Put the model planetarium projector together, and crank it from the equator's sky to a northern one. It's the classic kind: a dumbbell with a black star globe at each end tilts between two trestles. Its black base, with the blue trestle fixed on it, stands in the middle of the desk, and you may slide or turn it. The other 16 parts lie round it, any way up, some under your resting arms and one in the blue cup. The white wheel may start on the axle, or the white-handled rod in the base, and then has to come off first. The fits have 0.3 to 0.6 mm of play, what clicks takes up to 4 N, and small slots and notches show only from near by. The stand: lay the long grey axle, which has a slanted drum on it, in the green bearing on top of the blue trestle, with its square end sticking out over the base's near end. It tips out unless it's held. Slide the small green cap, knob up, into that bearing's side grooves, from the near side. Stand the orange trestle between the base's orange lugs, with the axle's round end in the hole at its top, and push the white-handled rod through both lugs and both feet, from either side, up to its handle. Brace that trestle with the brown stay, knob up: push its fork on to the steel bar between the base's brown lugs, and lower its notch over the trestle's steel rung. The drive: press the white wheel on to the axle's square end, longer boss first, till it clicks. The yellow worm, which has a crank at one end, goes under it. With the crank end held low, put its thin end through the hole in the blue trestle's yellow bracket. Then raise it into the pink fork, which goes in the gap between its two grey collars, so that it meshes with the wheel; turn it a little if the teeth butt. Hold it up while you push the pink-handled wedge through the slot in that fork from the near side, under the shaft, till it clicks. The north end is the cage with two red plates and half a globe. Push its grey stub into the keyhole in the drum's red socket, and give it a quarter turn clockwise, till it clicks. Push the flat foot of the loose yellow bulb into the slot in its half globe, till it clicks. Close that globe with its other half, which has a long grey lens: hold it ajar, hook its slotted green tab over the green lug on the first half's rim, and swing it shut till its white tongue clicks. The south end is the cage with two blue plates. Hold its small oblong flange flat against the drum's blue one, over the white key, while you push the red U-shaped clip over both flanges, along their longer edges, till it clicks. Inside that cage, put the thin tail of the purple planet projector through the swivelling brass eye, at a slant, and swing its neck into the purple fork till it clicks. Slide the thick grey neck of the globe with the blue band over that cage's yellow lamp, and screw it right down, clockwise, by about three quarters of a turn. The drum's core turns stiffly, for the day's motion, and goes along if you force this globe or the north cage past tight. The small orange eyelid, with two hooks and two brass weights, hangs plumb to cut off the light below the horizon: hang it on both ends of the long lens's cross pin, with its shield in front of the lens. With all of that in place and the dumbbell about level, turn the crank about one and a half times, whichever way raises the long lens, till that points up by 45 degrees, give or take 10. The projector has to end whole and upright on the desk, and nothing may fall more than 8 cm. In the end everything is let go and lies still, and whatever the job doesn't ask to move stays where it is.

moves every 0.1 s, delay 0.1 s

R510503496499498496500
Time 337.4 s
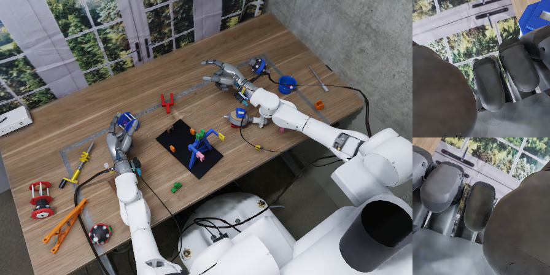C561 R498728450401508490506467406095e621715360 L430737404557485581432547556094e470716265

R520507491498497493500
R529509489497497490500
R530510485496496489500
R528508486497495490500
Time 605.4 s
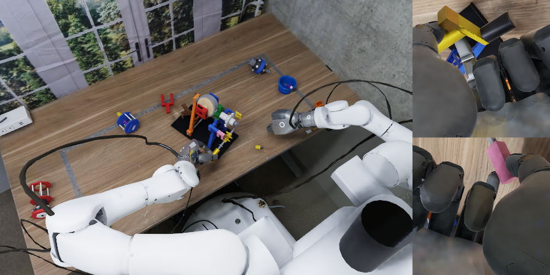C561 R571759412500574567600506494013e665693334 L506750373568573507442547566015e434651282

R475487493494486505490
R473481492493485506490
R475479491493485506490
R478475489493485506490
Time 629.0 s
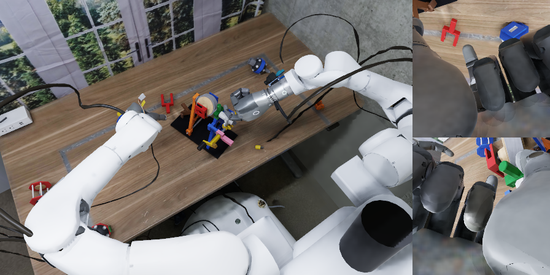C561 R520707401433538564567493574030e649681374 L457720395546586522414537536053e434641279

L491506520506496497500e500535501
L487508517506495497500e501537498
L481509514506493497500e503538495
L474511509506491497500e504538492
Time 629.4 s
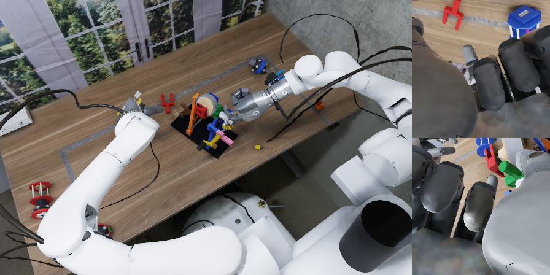C561 R520707401433538564567493574030e649681374 L452721403547582533414536535053e434654279

L468514504506490497500e505538488
L461517497505489497500e507537484
L455520490504487498500e508536482
L449522482503486499500e510535479
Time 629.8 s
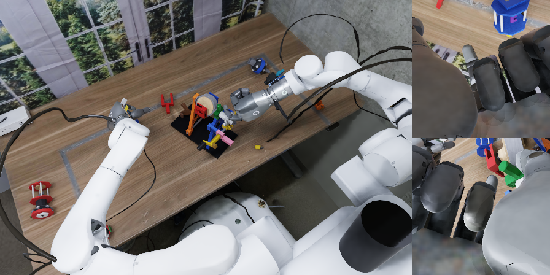C561 R520707401433538564567493574030e649681374 L438725405544578546410535527053e436668274

L445525474501485499500e511533476
L442527465500484499500e512529474
L441528457499484500500e513526472
L441529449498484501500e513523470
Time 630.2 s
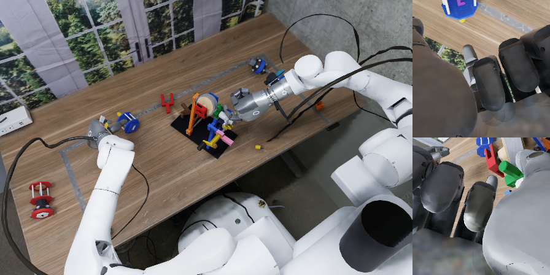C561 R520707401433538564567493574030e649681374 L413735393531577556406534506053e441681263

L441528443498484502500e514519469
L443527439497484503500e514516469
L446524436496485503500e513512471
L451521434495486503500e513509472
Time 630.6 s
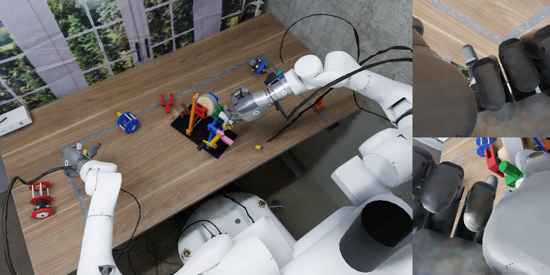C561 R520707401433538564567493574030e649681374 L393743374517579558405530488053e445687253

L456518435495487503500e512506473
L461515438495488503500e511504476
L466512443496490503500e510503478
L472509450496491503500e508501481
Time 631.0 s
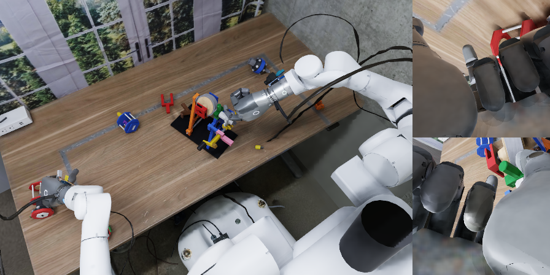C561 R520707401433538564567493574030e649681374 L375748350504583555407523471053e449689244

L479507459496493502500e506500486
L485504469497495502500e505500490
L491503481499497501500e503500493
L496503491e501500497
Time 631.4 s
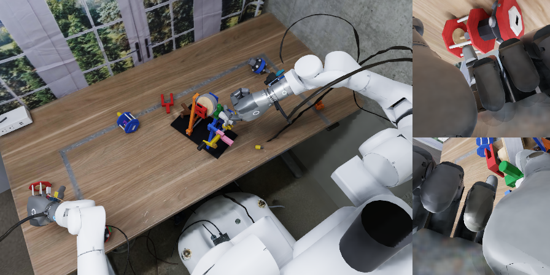C561 R520707401433538564567493574030e649681374 L367751336496585552409519462053e451689238

L498501496
L499500498
hold
hold
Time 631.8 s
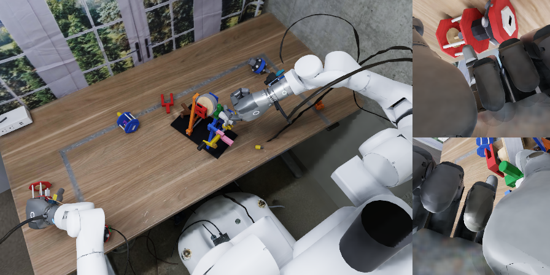C561 R520707401433538564567493574030e649681374 L367751335496585552409519462054e451689238

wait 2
L491496499499499502500
L483491500499499504500
L472493501498501508500
L466499501497503510500
L476505500497503506500
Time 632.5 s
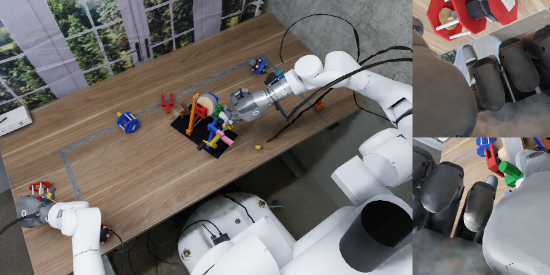C561 R520707401433538564567493574030e649681374 L358748335489586551408510462054e450688240

L483512501497502504500
L484515503497503504500
L490514502498502502500
L494513502498501501500
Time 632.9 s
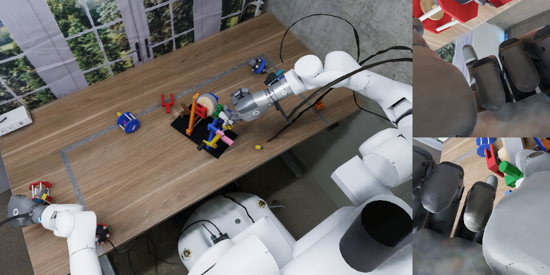C561 R520707401433538564567493574030e649681374 L350752336484587548406502466054e449689244

L495512504
L498510504
L499509504
L498507504
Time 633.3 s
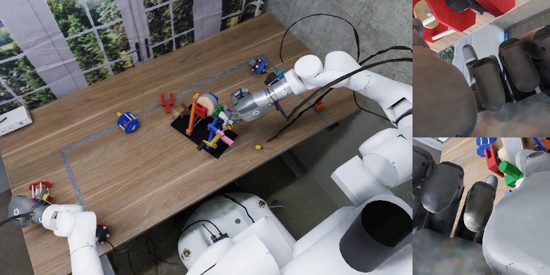C561 R520707401433538564567493574030e649681374 L349755337484587547406501466054e449690247

L499508504
L500508504
L500508505
L500508505
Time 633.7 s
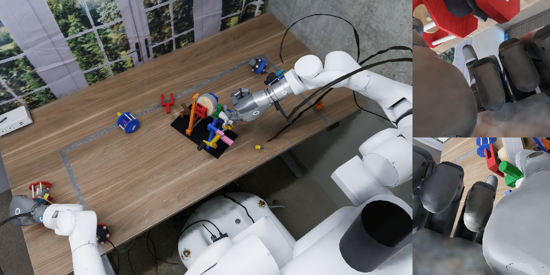C561 R520707401433538564567493574030e649681374 L348757338484587547406501466054e449691249

L500506504
L501503502500501500460
L501501501500501500460
L500502500499500500472
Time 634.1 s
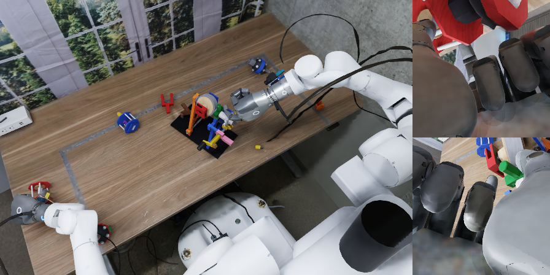C561 R520707401433538564567493574030e649681374 L348759339484587547406501467031e449692250

L500501500499500500472
L501501500500500500472
hold
hold
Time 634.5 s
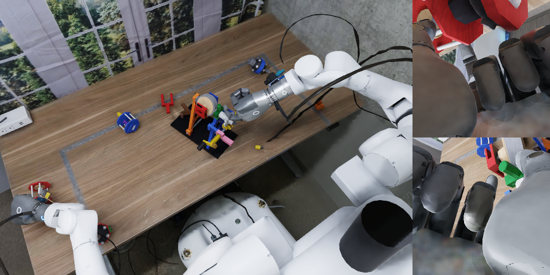C561 R520707401433538564567493574030e649681374 L348759339484587547406500467031e449692250

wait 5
L500494500
L500487500
L500473501
L500461502
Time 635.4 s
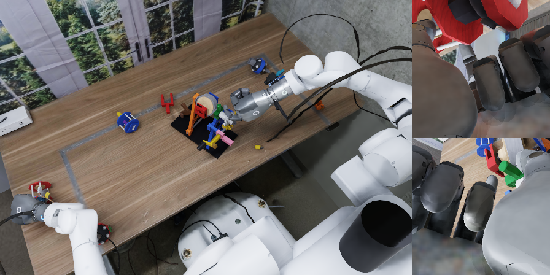C561 R520707401433538564567493574030e649681374 L349757339485587547406501467031e448691249

L504449505
L509443507
L515445511
L519450513
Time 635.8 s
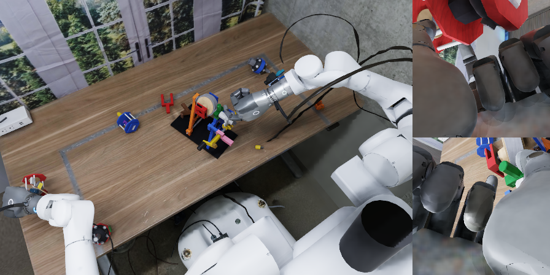C561 R520707401433538564567493574030e649681374 L353737341485587546406501466031e446684245

L513471509
L503486504
L498496499
L498497499
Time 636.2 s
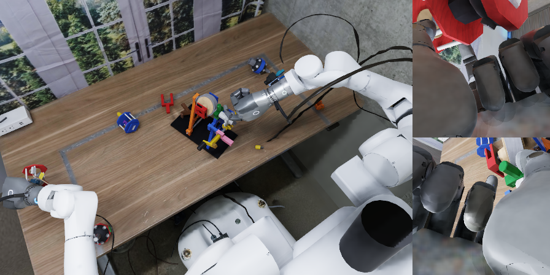C561 R520707401433538564567493574030e649681374 L357730343485587547406501467031e445682244

L498496500
L498496500
L498497500
L498496500
L498496500
L498496500
L498496500
L498496500
L498497500
L499498500
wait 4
L501500502e500500501
L507503508500503500490e501503502
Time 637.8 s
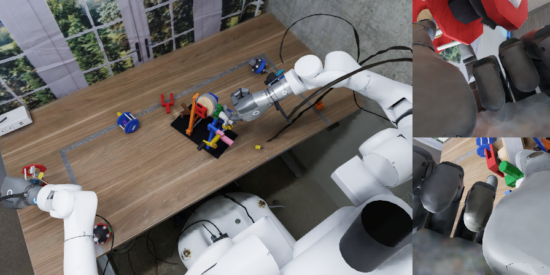C561 R520707401433538564567493574030e649681374 L356729343484587547406501467031e445682244

L517507517500506498490e502507502
L528513526500509497490e504511503
L537514533500512497490e505514504
L546516538500514497490e507517505
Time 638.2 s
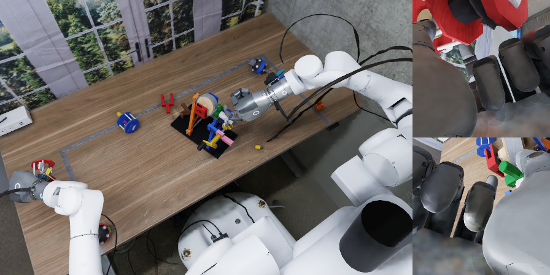C561 R520707401433538564567493574030e649681374 L365732352490587548403502477031e447686245

L555517542500516497490e509519506
L564516544500518496490e510521507
L571514545500519496490e512522508
L576510544500519497490e513523509
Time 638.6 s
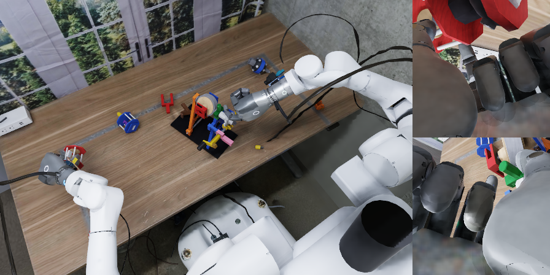C561 R520707401433538564567493574030e649681374 L385736366502587548400504498031e450692247

L581507542499520497490e515524509
L585503538499521497490e517524509
L586498533500520498490e519524509
L585493528500519499490e520524509
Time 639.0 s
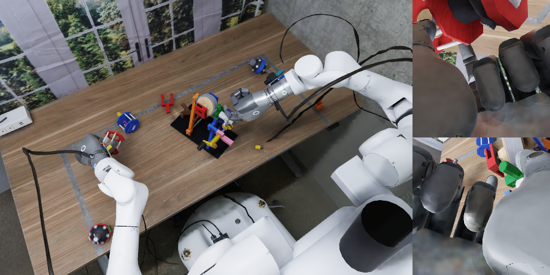C561 R520707401433538564567493574030e649681374 L415737382516588544403506525031e456701251

L583490523500518500490e521523509
L579486517501516500490e522521509
L574484512500515501490e522520509
L567481507500513502490e522518510
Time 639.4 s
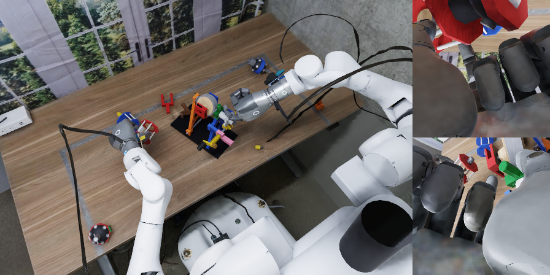C561 R520707401433538564567493574030e649681374 L446731389524589540411503546031e464710254

L560480503500511501490e522517509
L553480500500510501490e522515508
L545480497500508501490e520513508
L538481495501505501490e519511507
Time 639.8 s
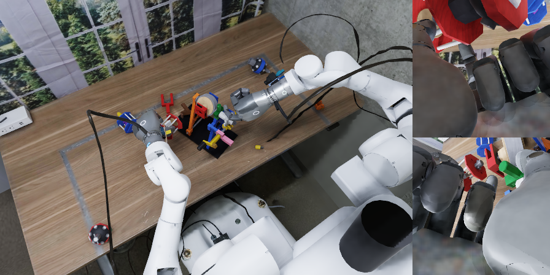C561 R520707401433538564567493574030e649681374 L467723390526590536418500558031e472716258

L532483495501504501490e517509506
L527486494500504501490e515508506
L520489495e512506505
L515492496e509504504
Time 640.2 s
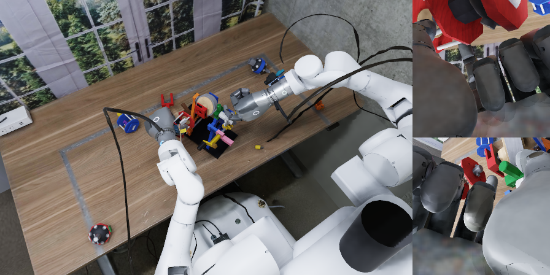C561 R520707401433538564567493574030e649681374 L477715387524590535421497561031e479720260

L510496497e506503502
L506499499e503501501
L504501500
L503501500
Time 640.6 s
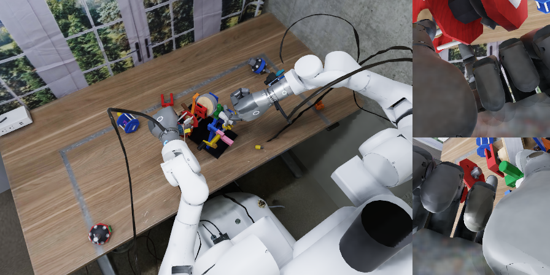C561 R520707401433538564567493574030e649681374 L479714386525590535421498562031e480721261

L503501500
L502501500
L502501500
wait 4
L504502503500501501490
L507503506
L505503506
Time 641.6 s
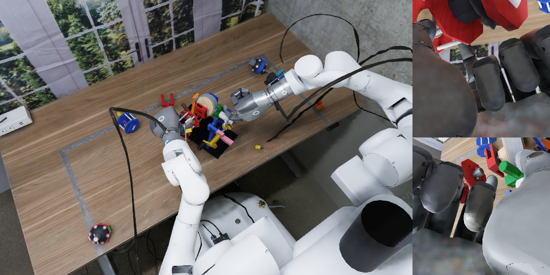C561 R520707401433538564567493574030e649681374 L481714387525590535422498562031e481721261

L504502505
L503502505500500501490
L504502506
L502502505
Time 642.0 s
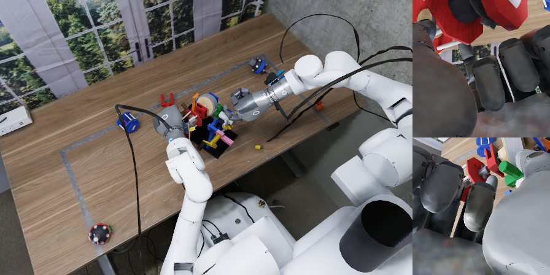C561 R520707401433538564567493574030e649681374 L483716389525591535422497563031e482721263

L501501504
L501500503
L501499503
L501500504
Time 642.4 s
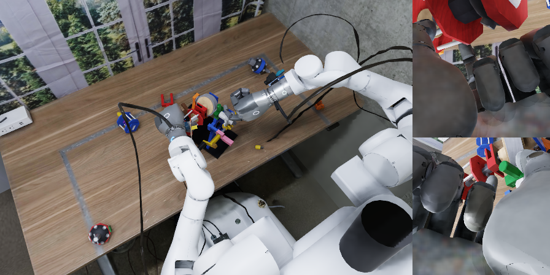C561 R520707401433538564567493574030e649681374 L484716390524591535422497563031e482721264

L500500503
L500500501
hold
hold
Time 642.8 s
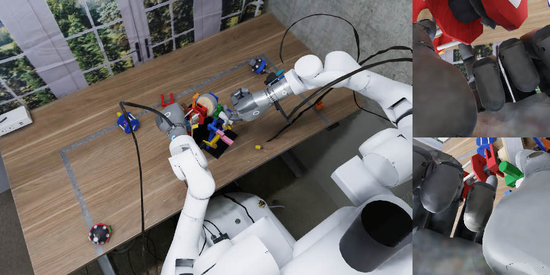C561 R520707401433538564567493574030e649681374 L484716391524591535422497563031e482722265

L499500501501500501490
hold
hold
hold
L500501501
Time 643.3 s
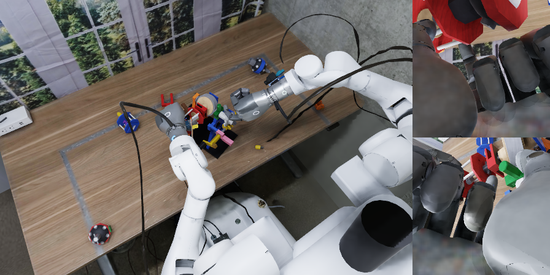C561 R520707401433538564567493574030e649681374 L484716391524590536422496563031e483722265

L501501502
L501501502
L501499502
L500499502
L501499502
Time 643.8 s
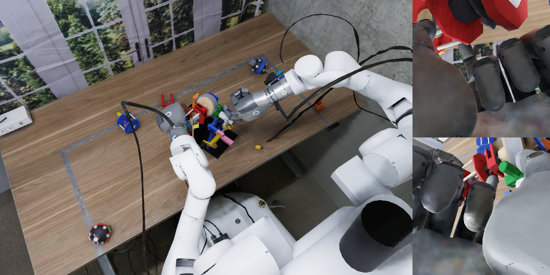C561 R520707401433538564567493574030e649681374 L485716391524591535423496563031e483722265

L500499502
L500499502
L500500501
L501500501
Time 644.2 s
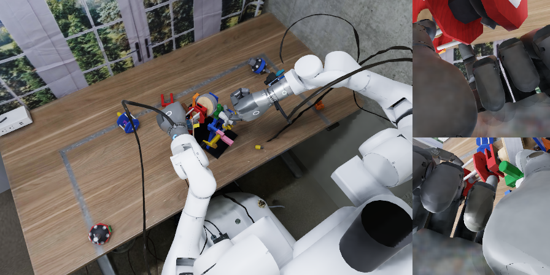C561 R520707401433538564567493574030e649681374 L485716392524591535423495563031e483722266

L501500502
L501500502
L502500503
L503500504
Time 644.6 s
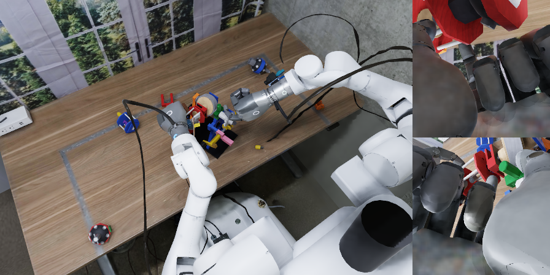C561 R520707401433538564567493574030e649681374 L485716393523591535423495563031e483722266

L504500505
L504500505
L503500504
L502500503
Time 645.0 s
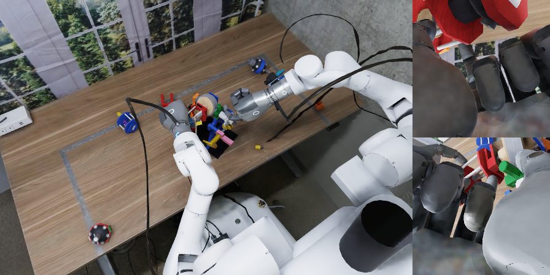C561 R520707401433538564567493574030e649681374 L487716394523591535423495563031e484722268

L501500502
L501500502
hold
hold
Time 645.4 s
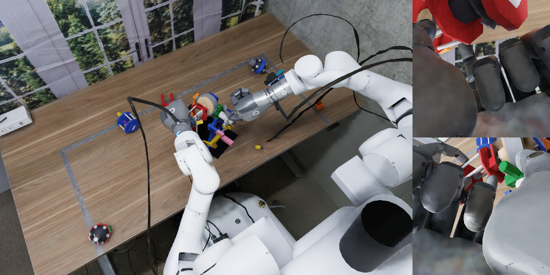C561 R520707401433538564567493574030e649681374 L487716395523591535423495563031e484722269

hold
hold
L502500499505500506490
L503501498509501511490
L505503495511502514490
